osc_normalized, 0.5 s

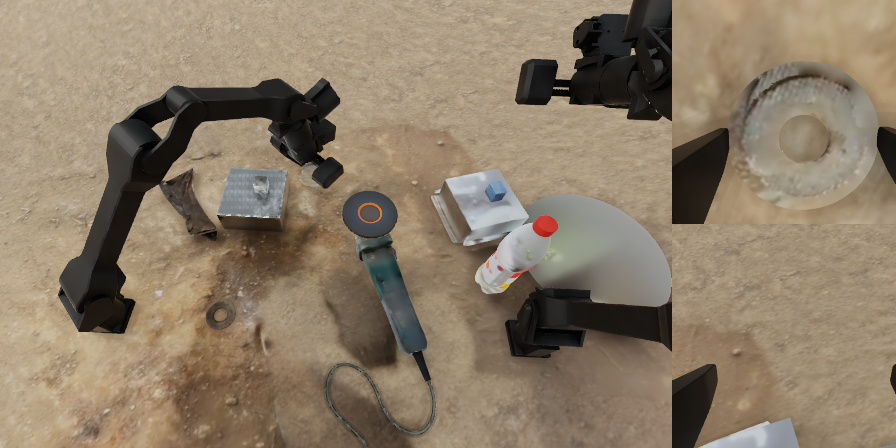R 345 -386 288, 76 1 -64, 0 -100 -1, 86. L 372 43 13, 16 -15 -98, -68 -74 0, 72. Camera -167 -40 659, 52 2 -85, 5 -100 0

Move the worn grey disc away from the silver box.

[0.000, 0.000, 0.000, 0.000, 0.000, 0.000, -1.00, -0.010, -0.005, 0.130, 0.008, 0.010, -0.008, -0.54]
